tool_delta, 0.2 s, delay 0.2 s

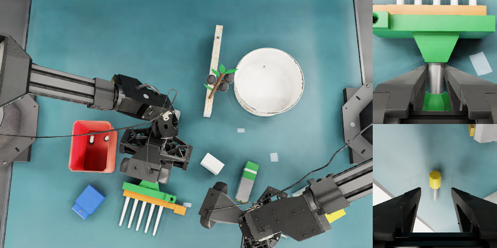R 175 754 -77, 27 96 -11, 42 -1 91, 35. L -76 771 50, -16 85 -51, -96 -2 26, 15. Camera 791, 0 98 20, 100 0 0

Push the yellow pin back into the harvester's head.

R505499520500500500501 L500500500500500500491
